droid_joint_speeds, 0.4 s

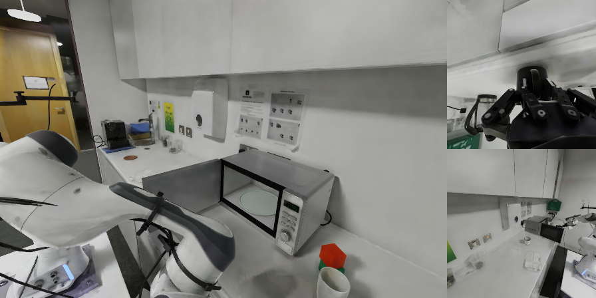R joints 80 -45 -140 -94 30 157 -82, 373 -709 53, 70 -23 -68, 33 95 1, 41. Camera 97 -789 571, 64 71 -31, 75 -66 3

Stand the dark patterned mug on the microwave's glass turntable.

[-0.01, 0.00, 0.01, -0.01, 0.01, 0.01, -0.01, 1.00]
